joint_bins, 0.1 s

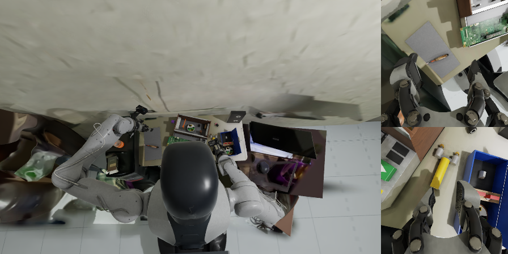R joints -108 -50 68 -123 -77 20 40, 327 -207 21, 70 11 -71, 33 -93 18, 34. L joints -14 -21 17 -103 -12 -2 -55, 433 260 206, 21 -36 -91, -51 -83 21, 77. Camera 70 -22 1280, 31 0 -95, -5 -100 -2

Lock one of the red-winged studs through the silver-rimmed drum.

133 135 129 127 133 117 136 65 128 128 128 128 128 128 128 164
